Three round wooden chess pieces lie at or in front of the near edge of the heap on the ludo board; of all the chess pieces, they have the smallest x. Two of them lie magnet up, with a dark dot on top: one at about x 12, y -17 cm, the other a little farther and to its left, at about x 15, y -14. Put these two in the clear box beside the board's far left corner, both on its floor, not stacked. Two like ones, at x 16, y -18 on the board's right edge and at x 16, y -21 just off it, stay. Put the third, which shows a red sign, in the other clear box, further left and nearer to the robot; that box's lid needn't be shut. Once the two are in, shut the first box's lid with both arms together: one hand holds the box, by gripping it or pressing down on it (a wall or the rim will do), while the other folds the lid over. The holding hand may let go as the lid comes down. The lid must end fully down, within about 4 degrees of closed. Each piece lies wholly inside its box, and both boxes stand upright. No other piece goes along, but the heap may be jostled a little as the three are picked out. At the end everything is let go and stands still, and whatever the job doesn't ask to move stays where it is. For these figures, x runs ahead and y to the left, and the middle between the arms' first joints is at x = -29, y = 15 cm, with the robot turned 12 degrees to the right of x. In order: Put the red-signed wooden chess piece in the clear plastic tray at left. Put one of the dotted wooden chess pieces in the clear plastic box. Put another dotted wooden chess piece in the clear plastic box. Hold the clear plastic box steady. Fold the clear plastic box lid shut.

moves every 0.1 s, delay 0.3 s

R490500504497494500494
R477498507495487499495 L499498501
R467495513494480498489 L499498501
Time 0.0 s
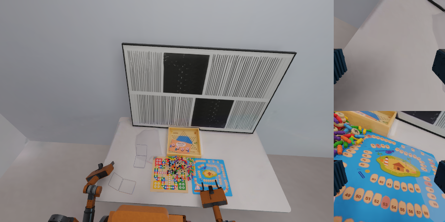C546 R586794352503537593595470508088e605773209 L393791380505562578590463524088e397790259

R460495515491476498491
R460494516491475497487
R460494517492474497490
R461495517491474497487
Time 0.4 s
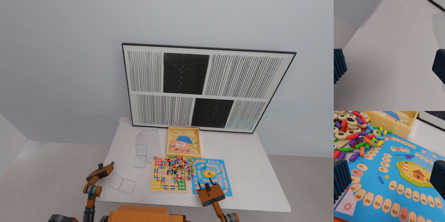C546 R573794356479547586589473536077e622771224 L393791380505562578590463524088e397790258

R462494517491475497490
R460493517492475498487
R459494517492475498490
R458495515491475498486
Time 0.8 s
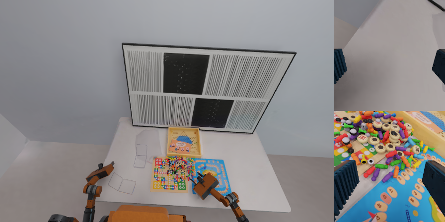C546 R557793363452560564568480570061e637767254 L393791380505562578590463524088e397790258

R457494516491475498490
R458501515490475498494
R460506514491475499500
R475513508495484499500
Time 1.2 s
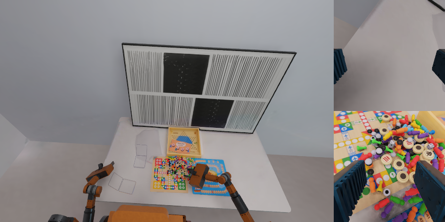C546 R541792370435568533538491592044e632766283 L393791380505562578590463524088e397790258

R488517504498494499500
R496513498
R498504497
R499501498
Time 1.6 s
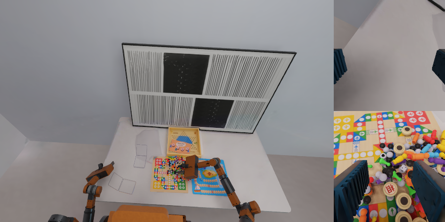C546 R530798375430570511516500599042e621765302 L393791380505562578590463524088e397790258

R499500498
R499500498
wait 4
R500505500
R500510500
R500513501500500500491
R501514501500500500491
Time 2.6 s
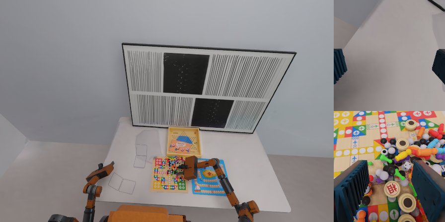C546 R530799374430571510515500599042e620766301 L393791380505562578590463524088e397790258

R502512500500500500492
R502511500500500500495
R501506500
hold
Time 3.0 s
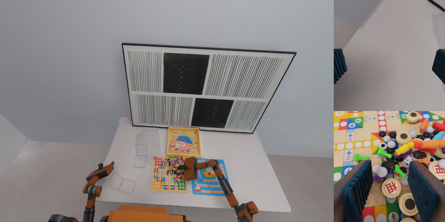C546 R531805375430571510515500599032e619767300 L393791380505562578590463524088e397790258

hold
hold
R501502501
R501503501
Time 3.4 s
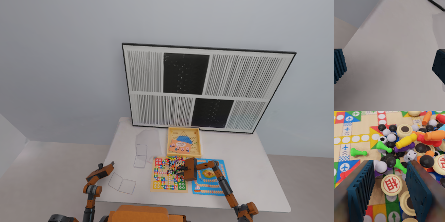C546 R531806375430571510515500599031e619768300 L393791380505562578590463524088e397790258

R500504501
R500503501
R500503500
R500503500
R500504500
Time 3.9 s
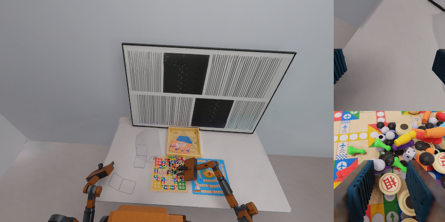C546 R531807375430571510515500599031e619768299 L393791380505562578590463524088e397790258

R500503500
hold
R501501500
R501502500
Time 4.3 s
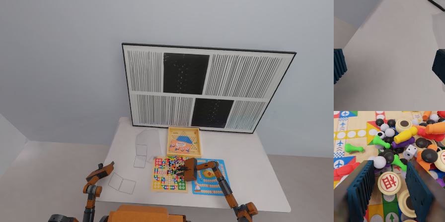C546 R531808375430571510515500599031e619768299 L393791380505562578590463524088e397790258

R500503499
R500504500
R500502500500500500485
R500500500500500500485
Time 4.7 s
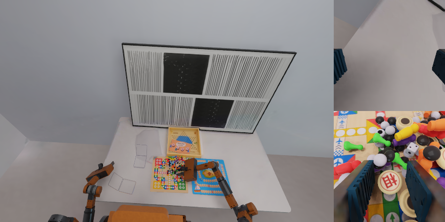C546 R531809375430571510515500599031e619768299 L393791380505562578590463524088e397790258

R500500500500500500492
R500500500500500500493
R501500500500500500493
R501500500500500500494
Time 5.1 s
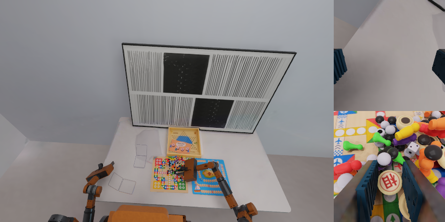C546 R531809375430570510515500599023e619768299 L393791380505562578590463524088e397790258

R500490500500500500504
R500478500500500500490
R490465497500503499490
R480456495499505497504
R460471488499506496500
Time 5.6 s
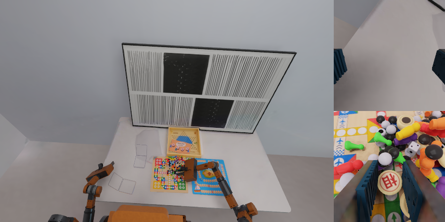C546 R531806375430571510515500599023e618768300 L393791380505562578590463524088e397790258

R445489484500508497490
R438499479499507497490
R437500479498507496504
R436499479498507496500
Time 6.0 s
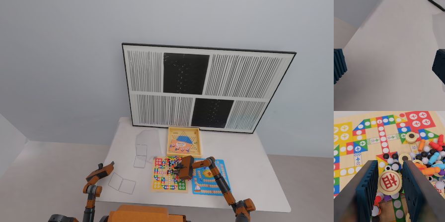C546 R516795371436575516526501597023e612767306 L393791380505562578590463524088e397790258

R437499479499507497490
R437499479499507497490
R436499478499507497504
R436499478498506497500
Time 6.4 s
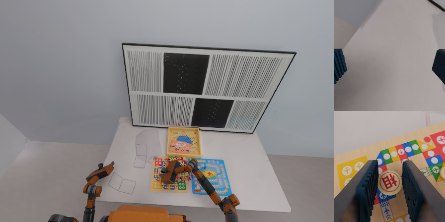C546 R491796365443579521537502593023e591771310 L393791380505562578590463524088e397790258

R437500478498507497490
R437499479499507496490
R437499478498507496504
R441503479498507497500
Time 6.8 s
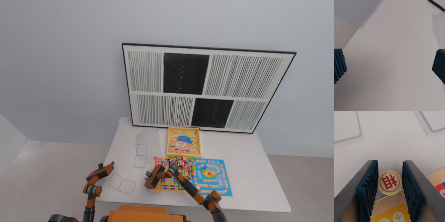C546 R461797357451583526549501587023e562770311 L393791380505562578590463524088e397790258

R445507480499506497490
R462511485499504498490
R477514490499501499504
R491510497
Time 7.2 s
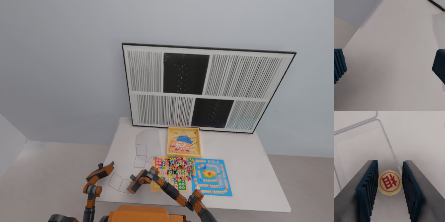C546 R438799350458586529557500582023e542767309 L393791380505562578590463524088e397790258

R498503499500500500490
hold
R500500500500501500504
hold
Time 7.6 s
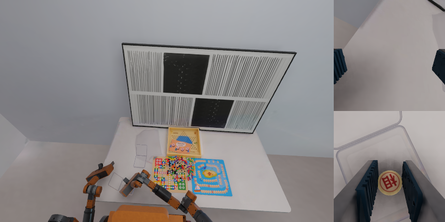C546 R434803349459587528558500582023e535765306 L393791380505562578590463524088e397790258

R500500499499500500490
hold
R500499500500500500504
hold
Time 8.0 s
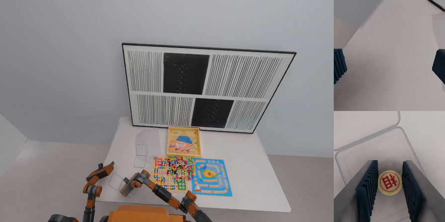C546 R434803349459587529558500581023e535765306 L393791380505562578590463524088e397790258

R499504498500500500490
R498508496
R498512496500500500504
R499513497
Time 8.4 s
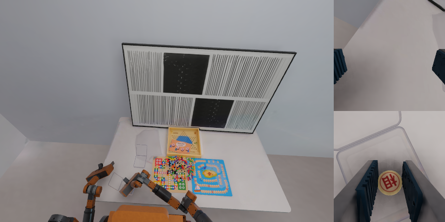C546 R434803349459587529558500581023e535766306 L393791380505562578590463524088e397790258

R500512498500500500490
R500510499
R500505499499500500514
R500501499499500500509
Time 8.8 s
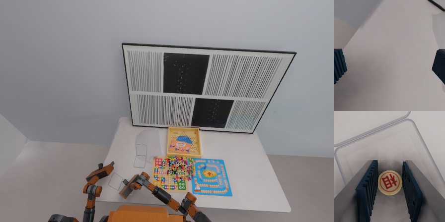C546 R433807347459586529558500581023e535767304 L393791380505562578590463524088e397790258

hold
hold
hold
hold
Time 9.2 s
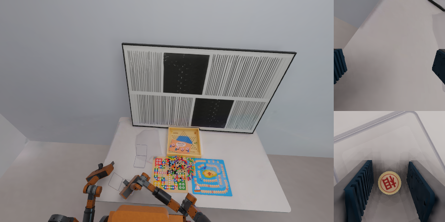C546 R433809347459587529558501581032e535768303 L393791380505562578590463524088e397790258

R500489500
R500479500
R506465503499502499500
R514455505497505497500
R532467512496506496500
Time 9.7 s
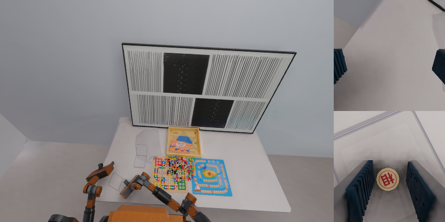C546 R434806347460587528558501581032e535766305 L393791380505562578590463524088e397790258

R549485517495507496500
R558496520494508495500
R558498520495507495500
R559499520495507495500
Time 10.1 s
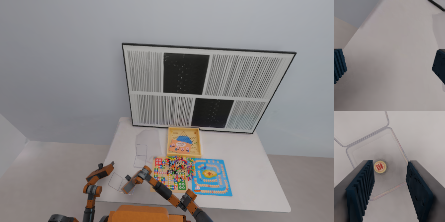C546 R447793351467591525565502576032e536763310 L393791380505562578590463524088e397790258

R559500519495508495500
R559500519495508495495
R559500519494507495495
R559499520494507495500
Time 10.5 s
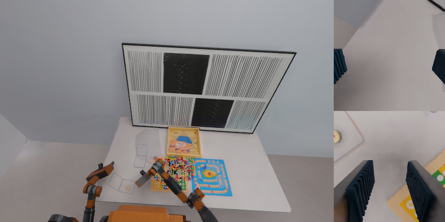C546 R472792357476595520573504568032e548765314 L393791380505562578590463524088e397790258

R559499520495508495500
R559499519495508495500
R559500519495507495500
R559500520495507495500
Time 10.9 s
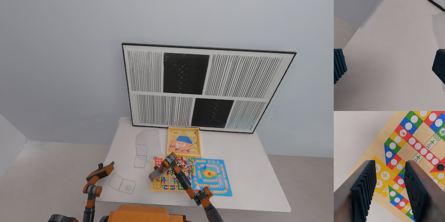C546 R497792364485598514580504560027e561765318 L393791380505562578590463524088e397790258

R559499519495508495500
R559499519495508495500
R559500519494507495500
R547510515495506496500
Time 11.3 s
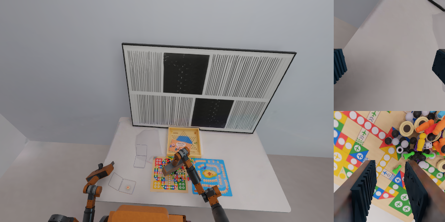C546 R525792371494600506587502550027e575763322 L393791380505562578590463524088e397790258

R534520511497506497500
R518522504498503498500
R508520501
R505518500
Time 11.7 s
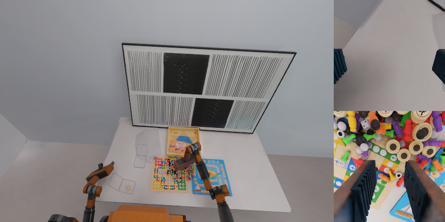C546 R542795376498600501590501543027e583762323 L393791380505562578590463524088e397790258

R506516500
R504508500
R501502500
hold
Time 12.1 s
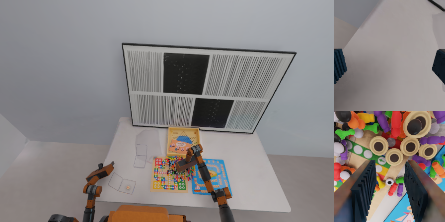C546 R545803376499600500591501542027e585764320 L393791380505562578590463524088e397790258

hold
R501504501500500500478
R502508502500500500478
R501510501500500500487
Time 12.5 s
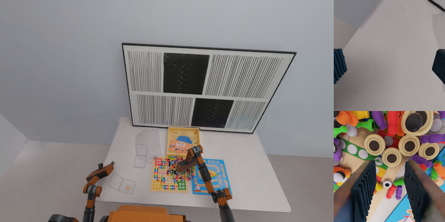C546 R545804376499600499591501542027e586765319 L393791380505562578590463524088e397790258

R501511500
R501510500
R500509499
R499505498
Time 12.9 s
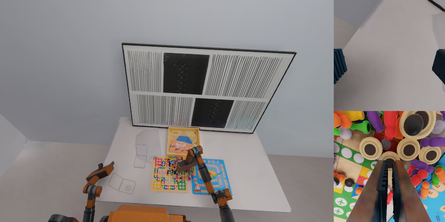C546 R545807377499600500591501542003e586766318 L393791380505562578590463524088e397790258

R499502497
R497502493
R496501490
R496501488
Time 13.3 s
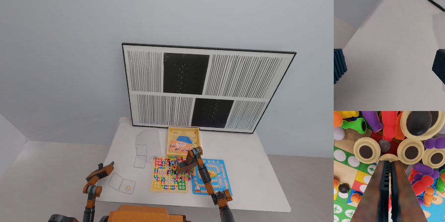C546 R545809377499600501591500542002e586767317 L393791380505562578590463524088e397790258

R496501488
R497498493
R499494497
R499495501500500500529
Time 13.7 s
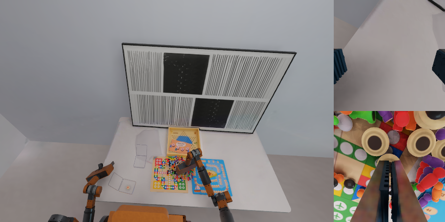C546 R544809373499600501591500542002e586768316 L393791380505562578590463524088e397790258

R498497504500500500529
R498499503500500500520
R499500503500500500508
R500500501
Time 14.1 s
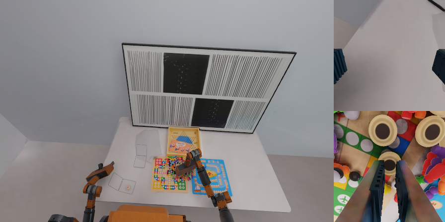C546 R543808372500600500591500542023e585768315 L393791380505562578590463524088e397790258

hold
hold
hold
R499502501
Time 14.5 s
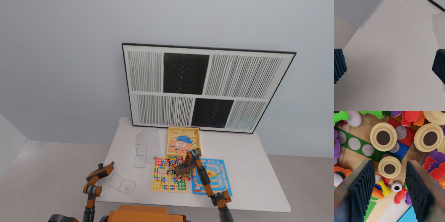C546 R543808373500600500591501542030e585768316 L393791380505562578590463524088e397790258

R499503501
R500503500
R500504500
R500504500
R500504500
R500503500
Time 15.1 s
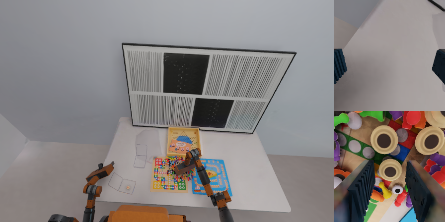C546 R543809373499600500591501542030e585768316 L393791380505562578590463524088e397790258

R500503500
R500504500
R500504499
R500502499500500500485
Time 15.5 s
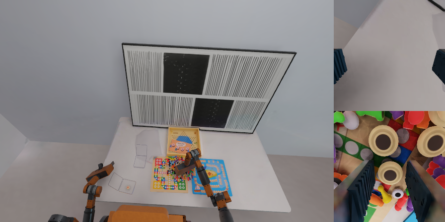C546 R543811373499600500591501542030e585768315 L393791380505562578590463524088e397790258

R500500500500500500485
R500500500500500500492
R500501500500500500493
R500500500500500500493
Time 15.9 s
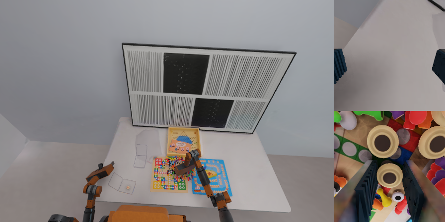C546 R543811373499600500591500542023e585769315 L393791380505562578590463524088e397790258

R500500500500500500493
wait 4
R500490500
R500480500
R493466502503499502490
R486455504506497504490
R466468510508496506504
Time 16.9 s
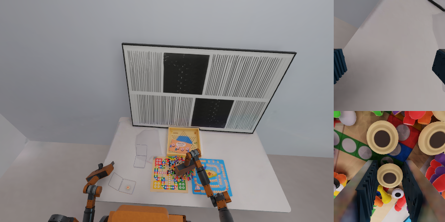C546 R543808373500600499591500542023e584768316 L393791380505562578590463524088e397790258

R448485514509496506500
R441496512509496506490
R440500513509496506490
R440501513509496506504
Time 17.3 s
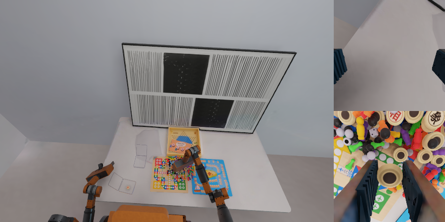C546 R530795377493599510588502547023e578765320 L393791380505562578590463524088e397790258

R439501512509496506500
R440501511508496506490
R440501512508496506490
R440501512508496506504
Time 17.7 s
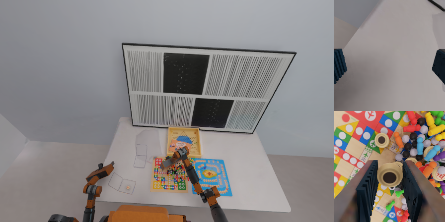C546 R505795385483596524586502552023e565765319 L393791380505562578590463524088e397790258

R440501511509495506500
R440501512509495506490
R440501512508496506490
R445505511508496506504
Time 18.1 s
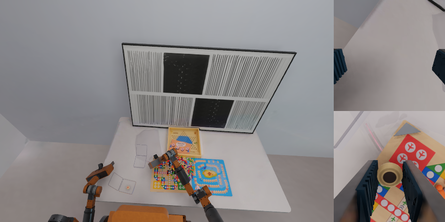C546 R480796391473590535582502557023e552763318 L393791380505562578590463524088e397790258

R449509509507496505500
R466513505504498503490
R481514502
R492509501501500500504
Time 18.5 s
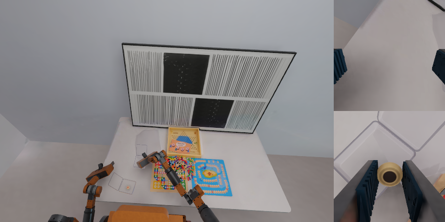C546 R457799398464582544579501561023e542761316 L393791380505562578590463524088e397790258

R497502500
R500500500500500500490
R500500500
R500499500500500500504
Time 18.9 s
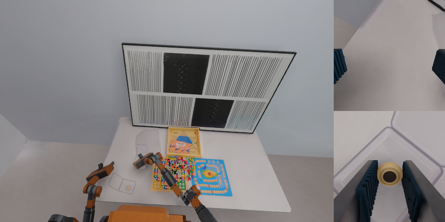C546 R452803398464581545578500562023e538759315 L393791380505562578590463524088e397790258

R501503497
R502508494500500500490
R503512493
R504514494500500500504
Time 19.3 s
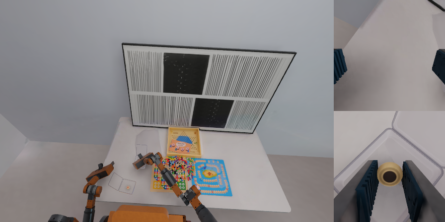C546 R452802398463581546578500562023e538760315 L393791380505562578590463524088e397790258

R503512495
R502511497500500500490
R501506499500500500514
R501502499500500500508
